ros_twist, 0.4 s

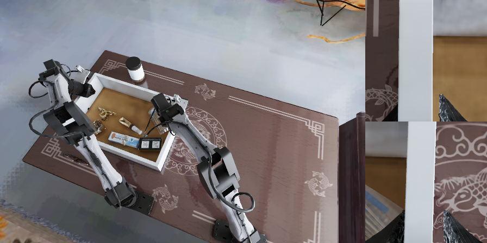R 386 140 67, 47 -3 -88, -4 -100 2, 34. L 405 616 63, 45 -5 -89, -4 -100 3, 28. Camera 41 12 828, 40 13 -91, 30 -95 0

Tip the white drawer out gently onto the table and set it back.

right_twist: {linear: {x: 0.001, y: 0.000, z: 0.004}, angular: {x: 0.00, y: 0.00, z: 0.00}}
right_gripper: {position: 0.018}
left_twist: {linear: {x: 0.004, y: -0.005, z: 0.001}, angular: {x: 0.00, y: 0.00, z: 0.00}}
left_gripper: {position: 0.011}
